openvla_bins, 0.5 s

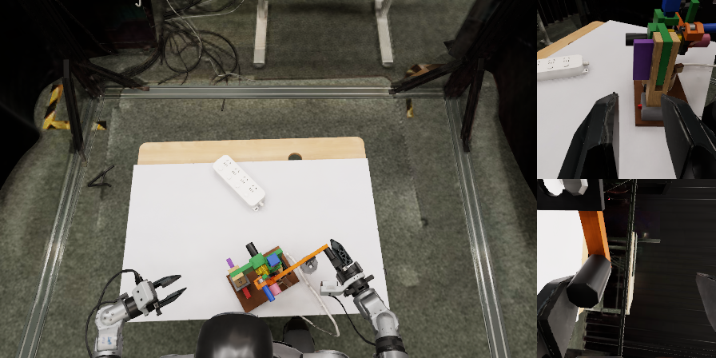R 167 182 994, -48 -75 45, -8 -48 -88, 80. L -223 263 951, 84 -36 41, 50 80 -34, 29. Camera 1196, -1 -38 -92

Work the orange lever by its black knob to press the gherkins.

113 121 81 128 128 128 255 128 128 128 128 128 128 91
